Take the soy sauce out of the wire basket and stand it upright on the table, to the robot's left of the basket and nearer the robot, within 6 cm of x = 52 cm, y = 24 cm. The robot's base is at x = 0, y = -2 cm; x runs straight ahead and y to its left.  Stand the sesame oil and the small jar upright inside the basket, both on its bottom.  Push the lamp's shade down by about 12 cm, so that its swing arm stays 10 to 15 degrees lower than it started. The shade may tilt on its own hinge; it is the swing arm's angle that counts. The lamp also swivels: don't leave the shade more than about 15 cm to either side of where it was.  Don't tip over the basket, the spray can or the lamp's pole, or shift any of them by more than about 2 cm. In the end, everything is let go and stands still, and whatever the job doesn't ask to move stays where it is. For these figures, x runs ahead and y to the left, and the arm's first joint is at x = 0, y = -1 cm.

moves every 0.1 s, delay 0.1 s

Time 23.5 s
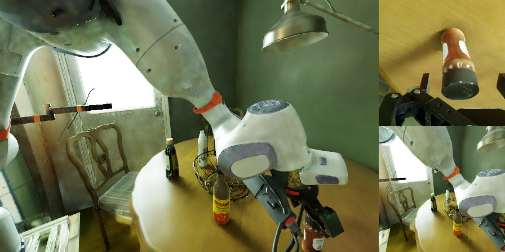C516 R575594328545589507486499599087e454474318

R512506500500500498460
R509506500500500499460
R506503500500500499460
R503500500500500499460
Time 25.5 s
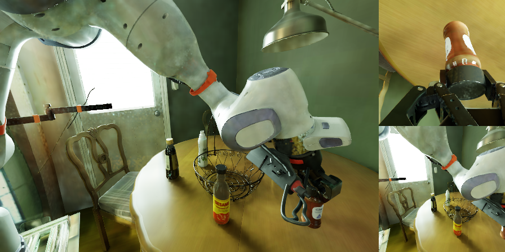C516 R578571335548587509482499598047e444466319

R452450535499498503490
R451469536499498503490
R453482534499498503490
R456491530499498503490
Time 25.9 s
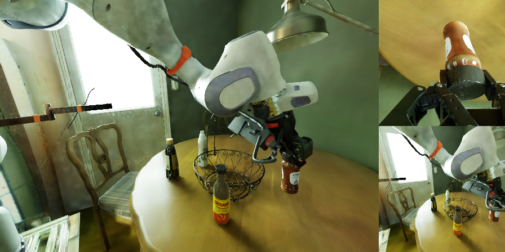C516 R567558349548587512477499597047e433458318

R468496516499499503490
R471496516499499502490
R471496518499499502490
R468495524499499501490
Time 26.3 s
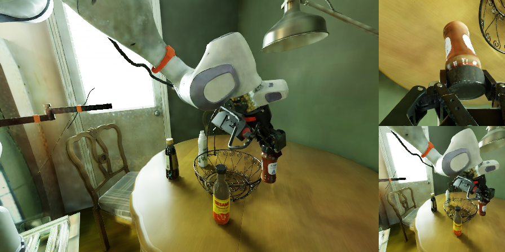C516 R558557358546588513474499596047e427456318

R473495519
R472494521499499501490
R472494523499499500490
R469493527499498500490
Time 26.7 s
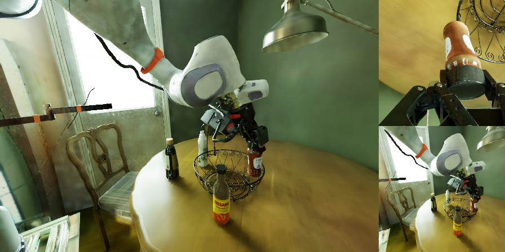C516 R550557366545588514470499595047e423454318

R475494520
R474494522500499500490
R473494523500499500490
R470494527500498500490
